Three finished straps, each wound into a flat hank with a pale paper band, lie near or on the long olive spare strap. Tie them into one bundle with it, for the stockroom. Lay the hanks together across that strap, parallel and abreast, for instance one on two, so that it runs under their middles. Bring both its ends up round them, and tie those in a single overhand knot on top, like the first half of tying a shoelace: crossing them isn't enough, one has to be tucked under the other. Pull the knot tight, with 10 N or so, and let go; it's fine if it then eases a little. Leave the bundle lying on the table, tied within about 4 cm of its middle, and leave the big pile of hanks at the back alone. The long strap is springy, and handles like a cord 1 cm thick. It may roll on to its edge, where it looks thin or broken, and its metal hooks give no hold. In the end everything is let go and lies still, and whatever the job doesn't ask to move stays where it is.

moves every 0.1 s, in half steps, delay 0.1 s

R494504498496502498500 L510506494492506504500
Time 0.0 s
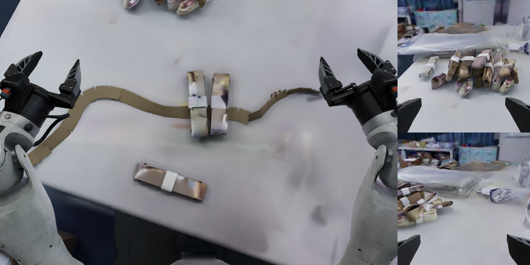C576 R575652329474526593596499527080e576676205 L425653330525527593597501474080e429677208

R486506499490502498500 L519512487484510509500
R476506497486502499500 L529514483479516515500
R476506497486504497500 L537516480477520517500
R470506495484504495500 L535516480475520519500
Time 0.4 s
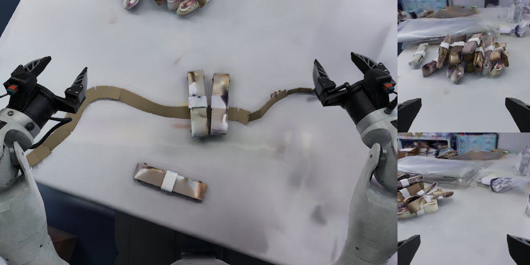C576 R571655329477536591597501524080e580674206 L431656326531543585593505464080e417671208

R468506496482504495500 L537518478475520517500e311354477
R468518492477504489500e636410499 L539536470465522524500e322330495
R467524490475504489500e615412518 L544544466461524526500e353324523
R467522490473502489500e588424538 L538540466463524526500e394336543
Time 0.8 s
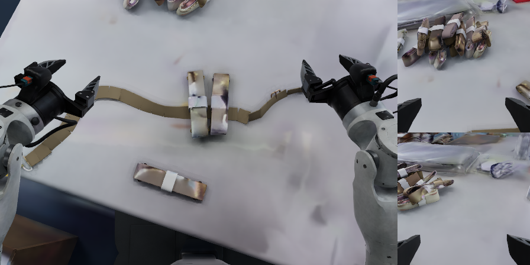C576 R564658328481548586598504519080e595665209 L439659322537560571586507450080e393650209

R470512493477502489500 L529532473469522524500
R472502497482504491500 L531524476473522521500
R468500498484504495500e525466561 L531518476477522521500e475398559
R468500500484502495500e521466563 L529516473479522521500e487406553
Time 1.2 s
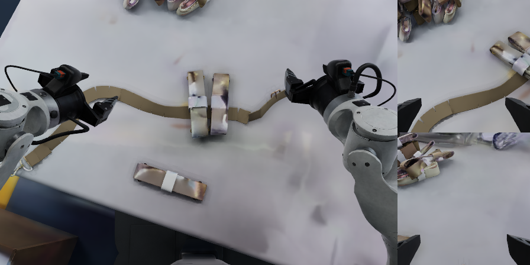C576 R557663325486563576599503515080e604656218 L447665316537578550576506435080e381626218

R470500501484504493500 L531514470479524521500
R470498503484506495500 L536514462477528523500e503402560
R466496502484504497500e509458570 L538518452475534527500e512384572
R464498502484506499500e507454568 L537524440474540533500e520364577
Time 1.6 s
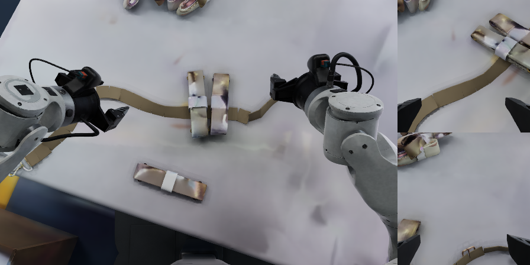C576 R550666323490575565599503512080e605650231 L454667312538584540567505426080e381615227

R474496503486506495500 L535526430472546541500e528354583
R466498504486506497500 L526528423474550547500e536348582
R456502500484506499500 L514528417476550551500e542348576
R462498502484506497500e508404572 L504524418482550549500e547358566
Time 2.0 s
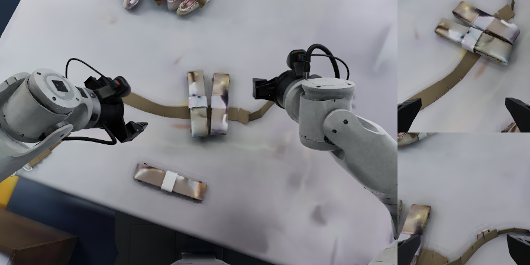C576 R541671321494585553600502508080e605641245 L465671303535591521547502412080e384603238

R468490508486506495500 L502520426488546543500e549382552
R464486508488506497500 L513510443497538528500
R454492504486506499500 L532510448499536516500
R448498501484506499500 L535512444497536514500
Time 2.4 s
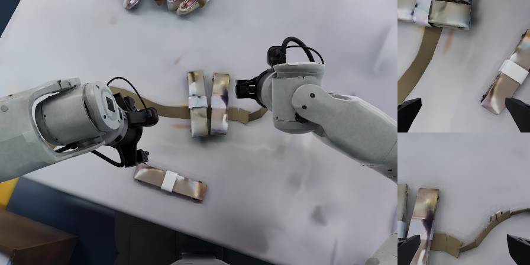C576 R534673319498592540600501502080e602627257 L469674289518598509518505402080e393586248

R446500499484506499500 L535514444497536514500e554444539
R442500497486506499500 L535512444497536514500e564440541
R446504495486504501500 L526512451499532516500
R464500500492502500500 L518508467498520510500
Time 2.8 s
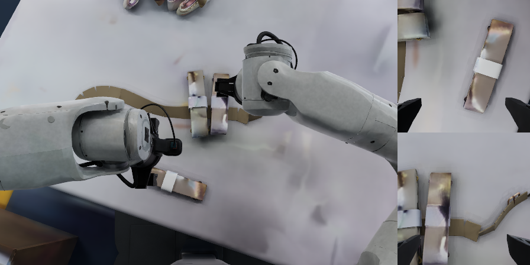C576 R524676317500596528600501497080e595618267 L475677279509600503493504400080e403577255

R474502499492502500500e477466521 L517506471498518506500e545464516
R476504495492502498500e477462519 L519506471498518506500e553456513
R480496503496502498500 L511504475498516510500
R480498501496502500500 L511504479498514506500
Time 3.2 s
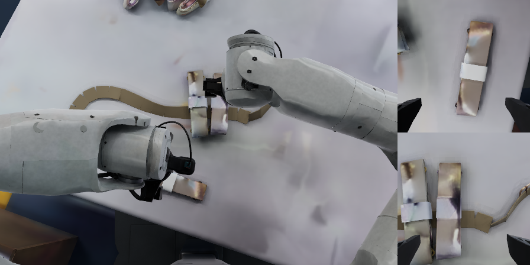C576 R519677316501597523600500496080e590613271 L479678273505600501481502402080e412571259

R488502499 L509502486500510504500
R490502496496500500500e488462509 L507504486500508504500e542462498
R490504496e488456509 L507504488498508502500e550454494
R494492506500502498500 L500502492500508506500
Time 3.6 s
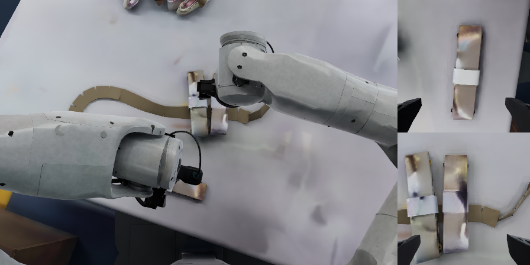C576 R517678315501598519600500495080e588610273 L481679270503600500474501403080e418566260

R490494502 L502502492500506504500
R490502500496502500500 L508502490500508502500
R492502498e488476505 L508502490500506502500e538472494
R496502498e492476502 L504502492e532474492
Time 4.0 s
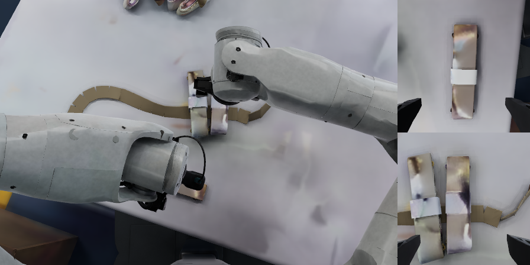C576 R515679315501599517600500494080e586607274 L483679268502600499470500404080e423563260

R500494504 L494500502
R498496502
hold
hold
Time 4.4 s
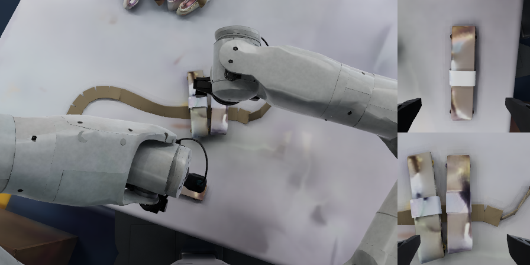C576 R515678316501598517600500494080e585606275 L482679268500600500470500405080e426562261

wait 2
R499524514500498500492 L498524500
R497548528500498500492 L498550502
R499564530498500498483 L496566498498502502500
R497566530498500498487 L496568500
R497564530498498500493 L496564500
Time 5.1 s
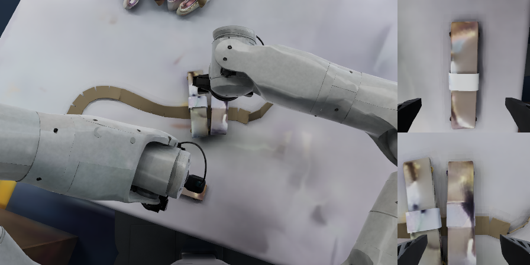C576 R515688322501598518600500494061e582610276 L482690269500600501469501405080e430567267

R497568522 L496564500498500500500
R501572516 L496568500
R500566510 L496560500
R500558508 L496556498
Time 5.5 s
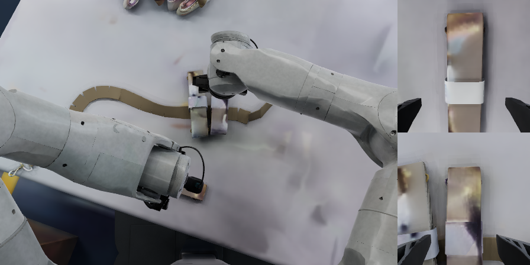C576 R515701327500598518600501495060e578615278 L481703269500600500469500405080e434576274

R500556506 L498556500498502500500
R500554504 L498552498
R500548504 L500546500
R500528500500500498460 L500526500500498500460
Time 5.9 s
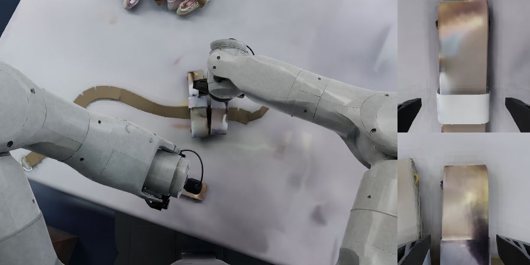C576 R514711329500598517600501495060e576620278 L481713270500600500468500405080e436583278

R500512498500500498460 L500510500500498500460
R500502498500498500460 L500502500500500500460
R500502498500498500460 L500502500500500500460
R500502498500500500460 L500502500500500500460
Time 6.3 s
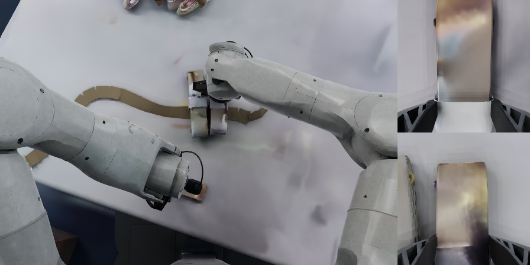C576 R514712329501598518600500495045e575621279 L481714269500600500468500405043e437585279

R500502498500500500460 L500502500500500500460
L500502500500500500460
R504480498 L500482506
R508458500 L500464510
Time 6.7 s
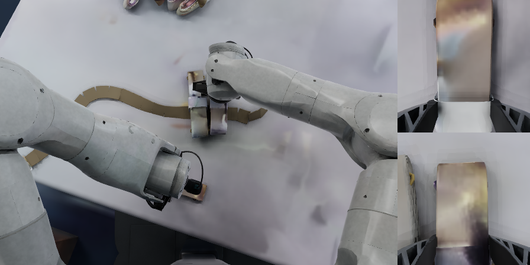C576 R515712328501599517600500495045e576620278 L480713269500600499468499405043e436583278

R520436505e530480491 L503446518
R532426508e539476484 L503438518
R536440506 L503444518e475460473
R534450508 L503452516e479470477
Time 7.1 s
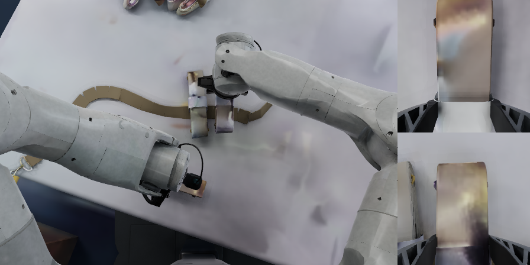C576 R519700328501599517600500496045e581617277 L480702272500600499468499405043e434576274

R520470507 L504474508
R508486506 L504490506
R500496502
R500496502
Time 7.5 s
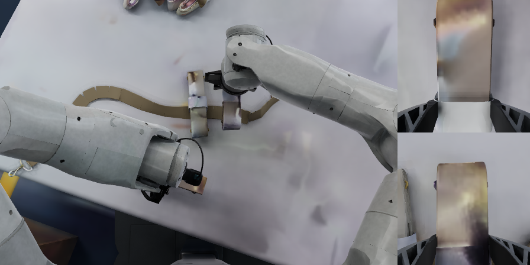C576 R522697328501598517600500495045e584615275 L480699273500600500468500405043e432574272

R500496504
R500496504
R500496502
hold
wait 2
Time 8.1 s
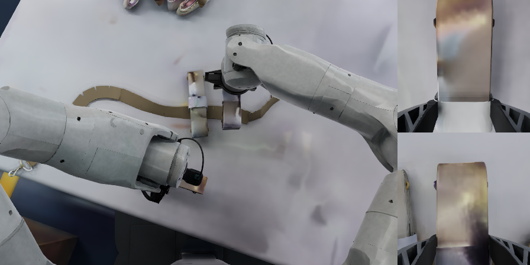C576 R522696328501598518600500495045e584615275 L481699273500600500468500405043e431574272

hold
R504498500 L500500508500490500490
R508498498 L499500516500478500490
R510496498 L501502528500470500490
R512496497 L502502532500464500490
R514496495 L504502534502462498490
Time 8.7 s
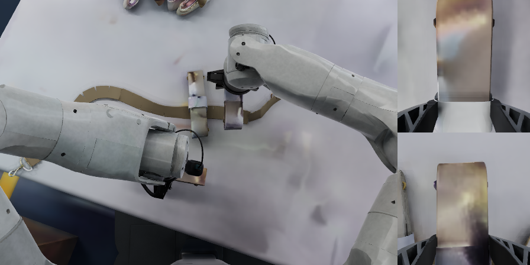C576 R524696328501598518600500495045e585614274 L480699277500600500488499401043e430576273

R514496495 L504502532502462498490
R514494495 L502502532500462500490e510498504
R516494495 L502502532500464500490e518492503
R514496495 L498500538502464502490
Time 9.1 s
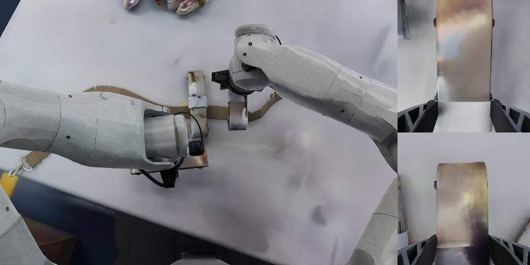C576 R527695327501598518600500495045e588614273 L481699283500600499516499401043e429577273

R514496495 L498502536502462500490
R512496495 L500502534500462500490
R512496495e508486496 L502502532500462500490e516498503
R510498498e506486498 L502502536502464500490e520496503
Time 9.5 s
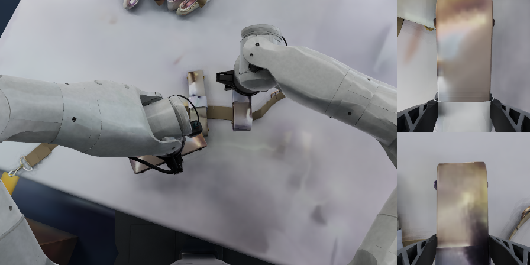C576 R529694326501598517600500495045e590613272 L481699289501600499543499410043e430578274

R508496500 L498502536502464502490
R504498498 L498502536502462502490
L498502534500464500490
L498502534500464500490
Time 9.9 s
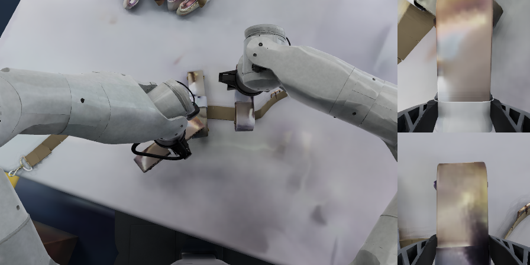C576 R530693327501598518600500495045e590611271 L481699296501600499566499424043e433577275

L498504536502462502490
L498504534502462502490
L498504534500464502490
L498502534500464500490
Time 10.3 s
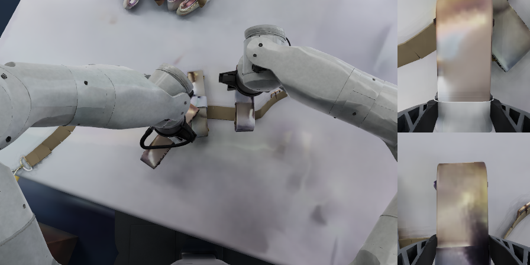C576 R530693326501598518600500495045e590611271 L481699302500600500584500446043e435578276

L498502534502462500490
L498504534500462502490
L498504534500464502490e491528510
L498506536502462502490e481538511
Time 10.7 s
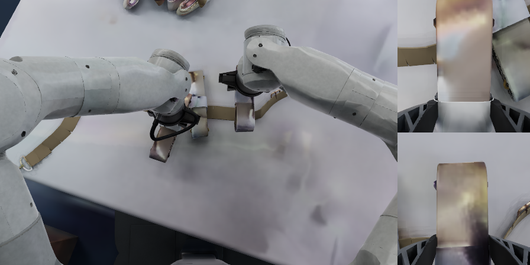C576 R530693326501598518600500495045e590611271 L481699309499600500595501470043e436581277

L506508532500460498490
L508514534500464498490
L506518536500464498490
L511528525498472496490e468592510
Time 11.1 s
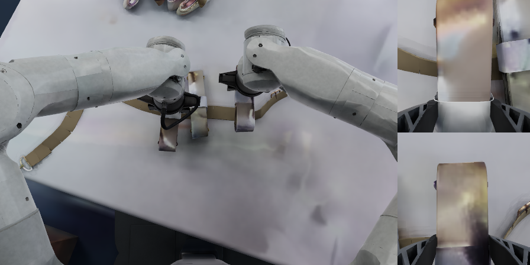C576 R530693326501598518600500495045e590611271 L481701316499600501600501497043e430592279

L515532517498484496490e490570508
L513530511498490498490
L506520508
L504516506e494538500
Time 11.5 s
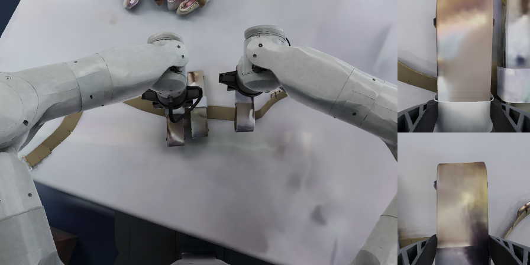C576 R530693326501598518600500495045e590611271 L483706319500600500600500505043e427604281

L504516506e490546498
Re498490502 L506518502
Re498490502 L504516502
R498496504 L502514504e496536498
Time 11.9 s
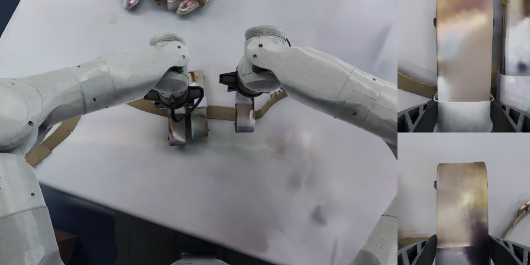C576 R530694326501598517600500495045e590611271 L484709320500600500600500506043e427611280

L504514504e494544496
L506514500
L502508500500498500514
L500504500500500500513
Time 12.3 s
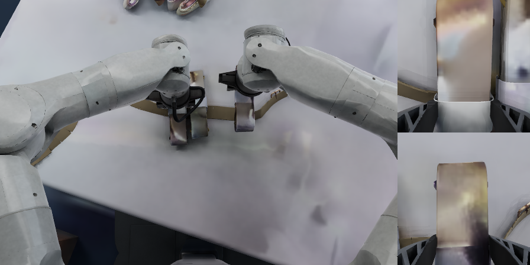C576 R530693326501598518600500495045e590610271 L484711321500600500600500506043e426615280

L500502500500500500510
hold
hold
hold
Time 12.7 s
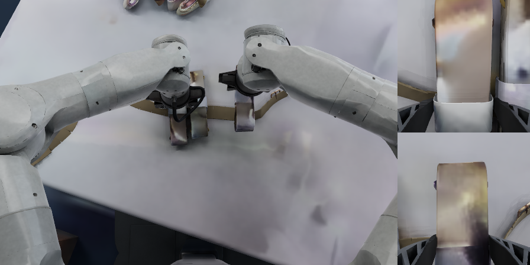C576 R530693326501598518600500495045e590610272 L484711321500600500600500506054e426615280

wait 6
L500470500
L500440500
L502450504e484498495
L482458503502494500500e469508487
L466456494498488498500
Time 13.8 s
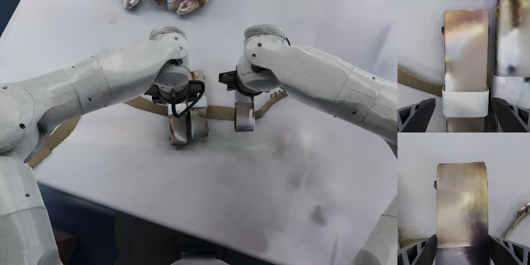C576 R530693326501598518600500495045e590610272 L482702321499600500600501508054e422612279

L458444500500486498500
L448454503502482500500
L438468503502480500500
L432474499500478498500e446504469
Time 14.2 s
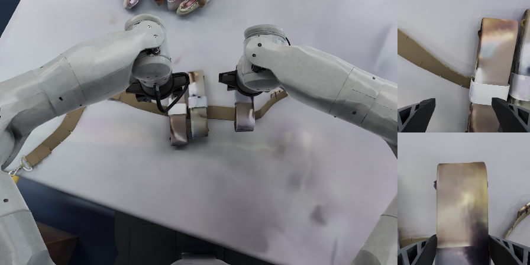C576 R530693326501598518600500495045e590610272 L472693321499600500598501520054e414611275

L456482500500486498500e465508478
R478500499 L458486498500482498500
R456502500500496500490 L444482497500472500500
R456502498 L446482503500476500500
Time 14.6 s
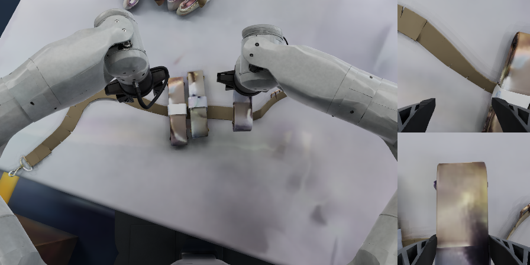C576 R526693327501598518600500496045e587610273 L460690321500600500593500536054e406611270

R448502497500494500490 L464486502500480498500
R434502499 L466490500500474498500
R428500498500494500490 L464492502500474498500e477512477
R428502498498492500490 L468492502500476498500e479514479
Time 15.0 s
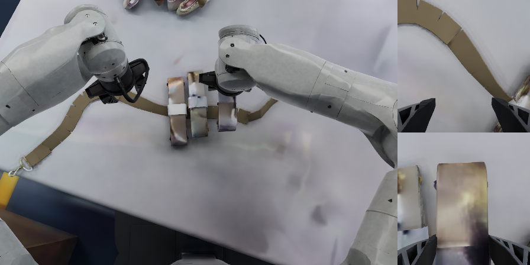C576 R515694327501598518600500498045e579611277 L452688321500600500586500552054e401610265

R426502498498492500490 L470496499500474496500
R428502498500494500490 L470496499500474498500
R428508496500494500490e445524517 L470498499500472498500
R426516496500494500490e441528515 L470498499500468498500
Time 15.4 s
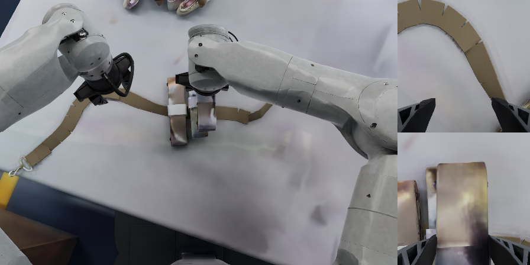C576 R501694327500598518600500502045e569612281 L446687321502600500574499567054e398612261

R442518493498494500490 L476498499500476498500
R462528494 L476498501500474496500
R474540497 L470500501498466496500
R484550495 L464502500498462498500
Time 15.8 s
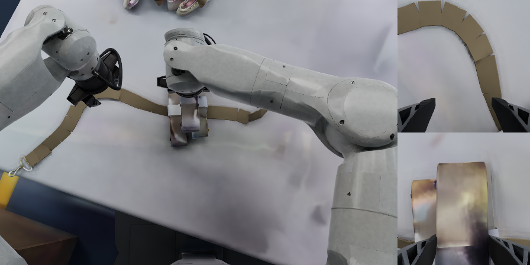C576 R492699327499598517600500504045e561617283 L440687322503600500557498582054e395614258

R490550496 L468502500500460498500
R496530498500498500515 L468500500500460496500
R500512496500498500515 L470500499500462496500
R500502498500500500512 L468502502500462496495
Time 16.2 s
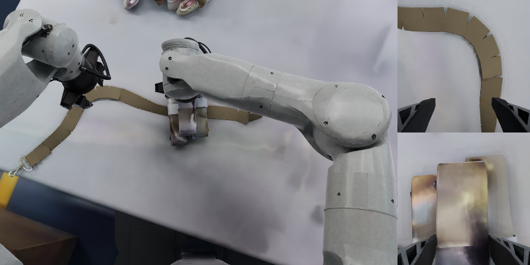C576 R491705326499598517600500505057e558620283 L434687322505600501531497595054e392617254

L468502502500462496495
L468502502498460496500
L470502499498462498500
R502472498 L468502500500462498500
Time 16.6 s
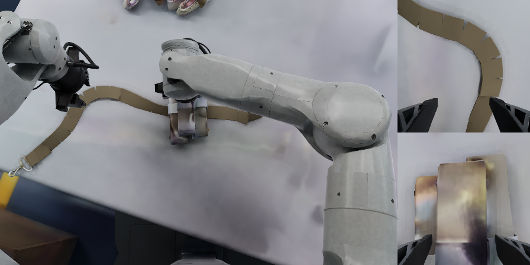C576 R491705326499598517600500505058e559619283 L428687322506600502503498600050e390619250

R500444500 L468502502500462496500
R514428505502508500500 L470502501500464496500
R530430505504516500500 L472502499500466498500
R528450507504514500500 L480500501500476498500
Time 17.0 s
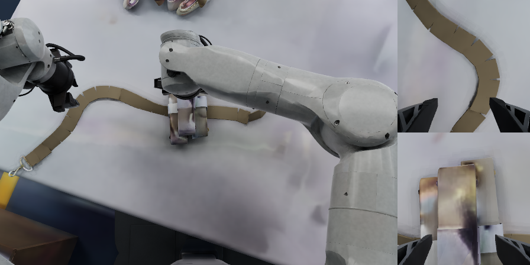C576 R494694326501598517600499499058e562615283 L421688322507600504476498597050e388621247

R540474506504522498500 L478500501500474498500e497520488
R556490501504532498500 L472500501500464498500e497522484
R566494501506536498500 L470502499500460496500
R568496503506536498500 L468502500500462496500
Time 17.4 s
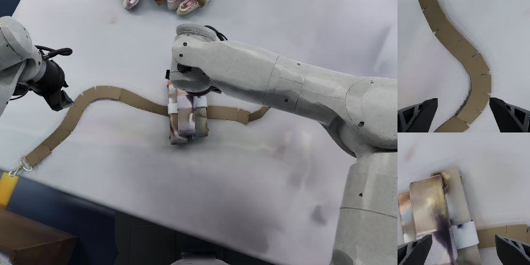C576 R503690326506598520598498478058e568613281 L417688323508600505454499589050e388623245

R568498503504536496495 L472502501500470498500
R568498503504536496495 L476502501500476498500
R566498501504534498500 L488500501500486498500e502516496
R568498501504536498500 L494500498e504518498
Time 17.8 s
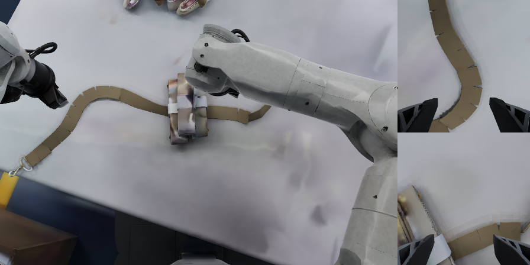C576 R516690326513597521589498454054e576612279 L411688323508599507439499579050e387624243

R570498501506536496500 L504500500
R568498501506536496500
R566498501504536496495
R568498503504536496495
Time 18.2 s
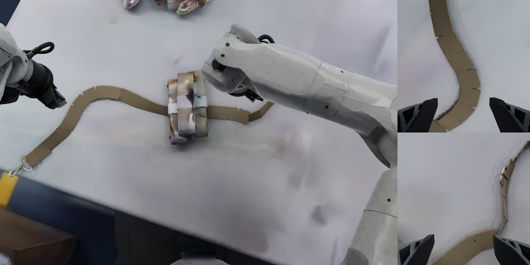C576 R529690326521596519573497432052e582612276 L412688323508599506438500579050e387626242

R566498503506536498500
R562498501506532498500
R542500500502520498500
R534500500502516498500
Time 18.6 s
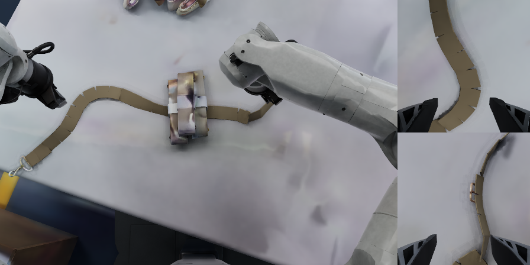C576 R540690326527595517557499418049e587611273 L412688323508599507438500579050e387626242

R534498500502518498500e510482494 Le504510502
R534498500502518498500e510480494 Le504512502
R528492507504514498500 L502504498
R520496505502510500500
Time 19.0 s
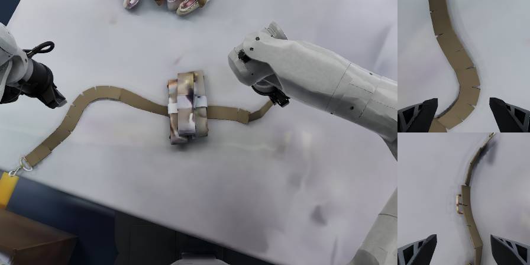C576 R546689326529594515548499412049e589609272 L412688323509599507438500579050e387627242

R516500501502508500500
R516500499502508498500
R516500499500508498500
R516498501500508500500
